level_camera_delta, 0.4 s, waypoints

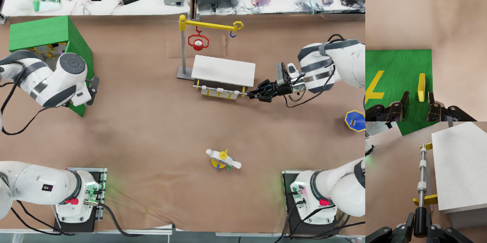R 311 962 457, -83 56 -2, 18 30 94, 19. L -510 838 399, -49 86 10, -15 3 -99, 30. Camera 1051, -2 95 32, 100 2 0

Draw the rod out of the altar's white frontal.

R500500500500500500481 L509500497497498499499
